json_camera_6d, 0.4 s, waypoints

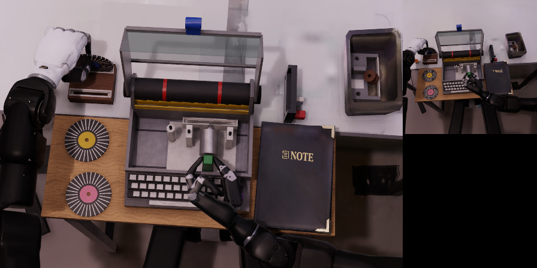R 13 48 1195, -5 -86 51, -100 0 -9, 18, tips -28 94 160, -33 136 174, -34 100 113, -51 109 108, -69 116 101. L -229 -155 1278, 29 17 94, 17 -98 12, 10, tips -11 116 150, -9 157 145, 8 124 97, 22 122 94, 44 125 93. Camera 1267, 0 -28 -96
{"right": {"position": [0.013, 0.048, 1.195], "rotation": [-0.082, 0.517, 0.852, -0.996, -0.003, -0.094], "gripper": 0.018, "thumb": [-0.028, 0.094, 0.160], "index": [-0.033, 0.136, 0.174], "middle": [-0.034, 0.100, 0.113], "ring": [-0.051, 0.109, 0.108], "little": [-0.069, 0.116, 0.101]}, "left": {"position": [-0.229, -0.155, 1.278], "rotation": [-0.941, -0.121, 0.316, 0.167, -0.978, 0.122], "gripper": 0.010, "thumb": [-0.011, 0.116, 0.150], "index": [-0.009, 0.157, 0.145], "middle": [0.008, 0.124, 0.097], "ring": [0.022, 0.122, 0.094], "little": [0.044, 0.125, 0.093]}}

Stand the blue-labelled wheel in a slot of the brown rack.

{"right": {"position": [0.013, 0.048, 1.195], "rotation": [-0.081, 0.516, 0.853, -0.996, -0.003, -0.092], "gripper": 0.000, "thumb": [-0.028, 0.094, 0.160], "index": [-0.033, 0.135, 0.174], "middle": [-0.034, 0.100, 0.113], "ring": [-0.051, 0.109, 0.108], "little": [-0.069, 0.116, 0.101]}, "left": {"position": [-0.229, -0.164, 1.249], "rotation": [-0.942, -0.120, 0.314, 0.164, -0.979, 0.118], "gripper": 0.016, "thumb": [-0.011, 0.116, 0.150], "index": [-0.009, 0.156, 0.145], "middle": [0.008, 0.124, 0.097], "ring": [0.022, 0.122, 0.094], "little": [0.044, 0.125, 0.093]}}
